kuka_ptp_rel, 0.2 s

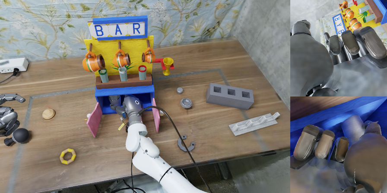R joints -50 6 -32 -79 -41 -29 -21, 625 62 43, 52 55 -66, -74 67 -1, 48, tips -58 -132 237, -58 -195 238, -22 -139 139, -2 -145 133, 13 -153 127. L joints 89 43 -32 -115 -57 -2 -38, 410 285 396, -6 -98 18, 96 -10 -25, 39, tips -54 146 218, -55 196 219, -21 150 135, -3 156 125, 14 163 110. Camera 108 26 793, 57 -12 -82, -20 -98 0

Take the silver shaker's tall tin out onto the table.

R: PTP_REL {A1 -3.04, A2 -0.64, A3 -1.10, A4 -4.85, A5 -1.38, A6 -2.15, A7 0.75}
R: GRIP(0.5)
L: PTP_REL {A1 -4.37, A2 -3.36, A3 7.74, A4 3.45, A5 4.37, A6 -7.13, A7 -1.24}
L: GRIP(52.3)
L: SET_thumb({thumb_x -2.0, thumb_y -4.7, thumb_z 0.6})
L: SET_index({index_x -2.4, index_y 6.0, index_z 0.7})
